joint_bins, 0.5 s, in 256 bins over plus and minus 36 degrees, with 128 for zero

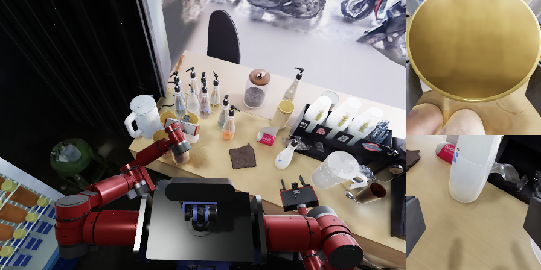R joints 52 -91 78 116 -50 -14 -154, 291 -434 97, 93 1 -37, 13 -95 29, 78. L joints -129 -113 147 -84 4 98 -46, 531 85 206, 57 -16 -81, -27 -96 0, 77. Camera -128 -8 1232, 51 1 -86, 3 -100 0

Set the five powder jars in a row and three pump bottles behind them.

128 128 128 128 128 128 128 255 123 142 119 106 89 121 180 182
